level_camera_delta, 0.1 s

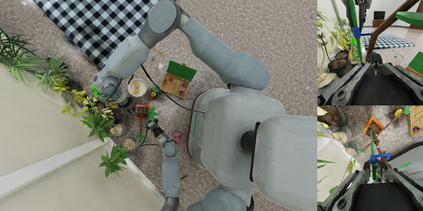R -165 892 18, 25 87 -41, 85 1 53, 20. L -110 952 20, -58 18 79, 80 -1 59, 0. Camera 1251, -1 100 6, 100 1 0

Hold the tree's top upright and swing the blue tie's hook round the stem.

R500500500500500500493 L490494501501499501500
